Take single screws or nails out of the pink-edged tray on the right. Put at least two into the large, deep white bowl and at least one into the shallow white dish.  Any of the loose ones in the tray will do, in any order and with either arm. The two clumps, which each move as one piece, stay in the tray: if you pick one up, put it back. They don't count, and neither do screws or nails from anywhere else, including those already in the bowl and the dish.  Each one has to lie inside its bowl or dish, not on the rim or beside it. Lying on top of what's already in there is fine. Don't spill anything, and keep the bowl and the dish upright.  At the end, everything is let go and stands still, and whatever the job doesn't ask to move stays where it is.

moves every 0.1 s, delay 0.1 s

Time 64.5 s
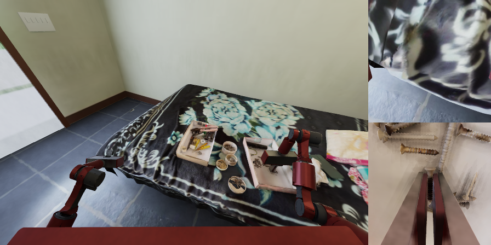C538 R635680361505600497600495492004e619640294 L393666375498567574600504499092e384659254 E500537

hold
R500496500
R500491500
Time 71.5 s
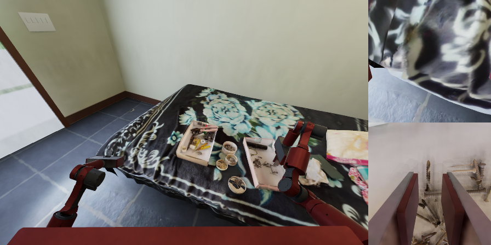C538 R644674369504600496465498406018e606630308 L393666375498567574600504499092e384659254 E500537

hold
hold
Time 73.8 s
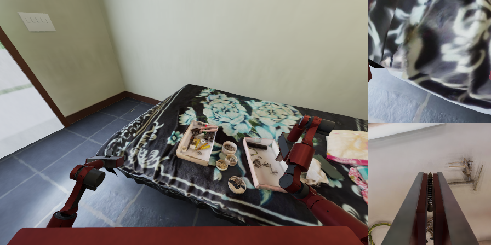C538 R644664369503600497464498407004e607626311 L393666375498567574600504499092e384659254 E500537

hold
hold
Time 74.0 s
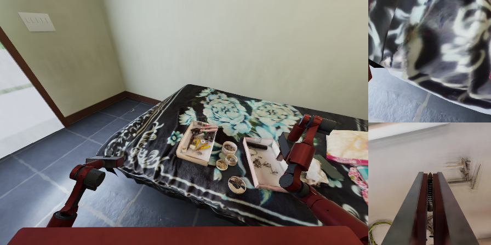C538 R644664369504600497464499407004e607626311 L393666375498567574600504499092e384659254 E500537

hold
R495500498
R491500496
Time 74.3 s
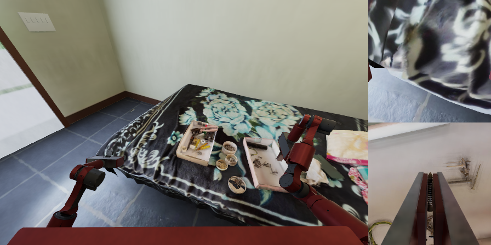C538 R644663369504600498464499407004e607626311 L393666375498567574600504499092e384659254 E500537

R480499491
R471500486
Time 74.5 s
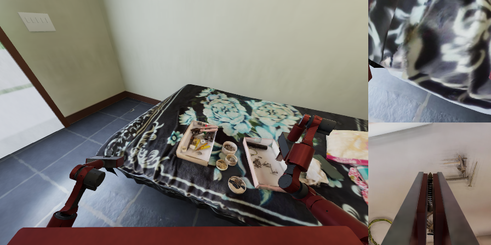C538 R641663367504600497464499407004e604628310 L393666375498567574600504499092e384659254 E500537

R460500481
R451500478500500501498
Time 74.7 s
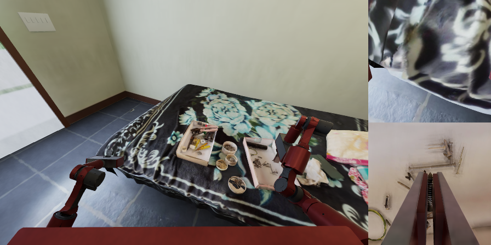C538 R632663363504600497464499407004e599631307 L393666375498567574600504499092e384659254 E500537

R447500476
R446500475501500501498
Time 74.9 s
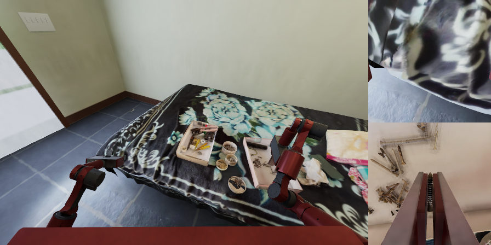C538 R621663358503600497464499407004e591635303 L393666375498567574600504499092e384659254 E500537

R446500475
R446500475500500501498
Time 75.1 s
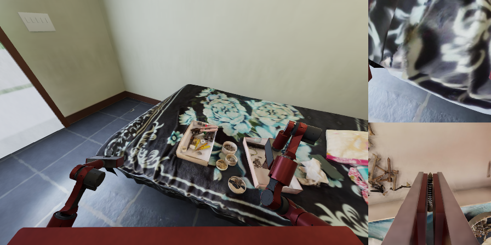C538 R609663352503600498464499407004e583638298 L393666375498567574600504499092e384659254 E500537

R446500475
R446500474501500501498
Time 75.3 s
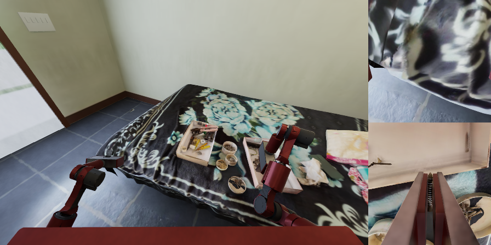C538 R598662347502600498464499407004e575640293 L393666375498567574600504499092e384659254 E500537

R449504476
R453509478500499502498
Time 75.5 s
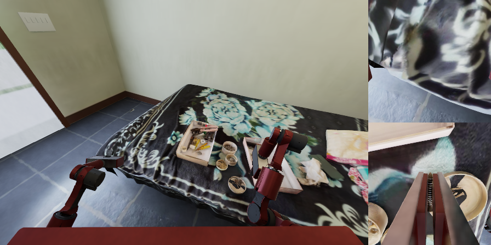C538 R587663341502600499463500407004e567641287 L393666375498567574600504499092e384659254 E500537

R465517484
R476524488
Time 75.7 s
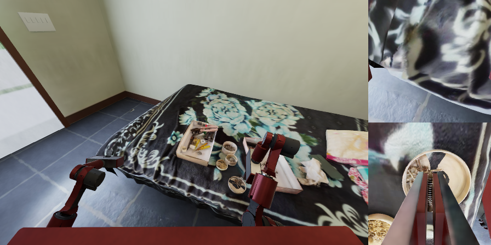C538 R578666338500600499464499407004e561643281 L393666375498567574600504499092e384659254 E500537

R486519493
R494513497
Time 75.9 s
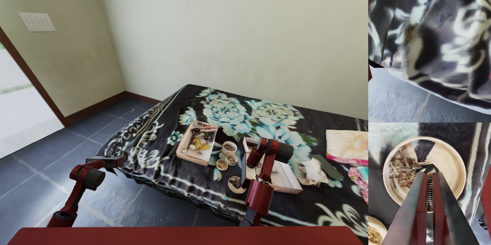C538 R575671336500600498464499407004e559644277 L393666375498567574600504499092e384659254 E500537

R498506499
R499502499
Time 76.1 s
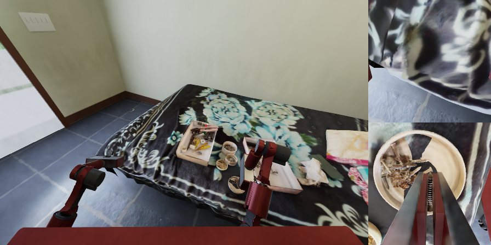C538 R575673336500600499464499407004e558644276 L393666375498567574600504499092e384659254 E500537

hold
hold
